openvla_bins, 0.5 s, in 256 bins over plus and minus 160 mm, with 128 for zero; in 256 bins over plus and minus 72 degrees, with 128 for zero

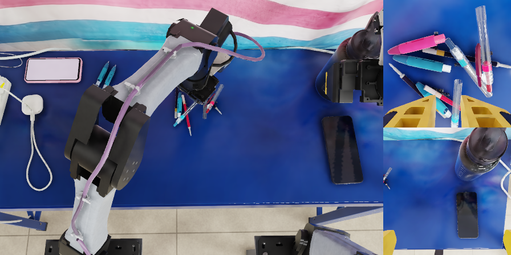R 289 -76 607, -1 -14 99, 100 -2 0, 93. L 8 -84 870, 2 26 97, 76 62 -18, 18. Camera 847, 1 -33 -94

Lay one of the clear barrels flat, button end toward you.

128 128 128 128 128 128 255 129 127 128 129 129 128 46
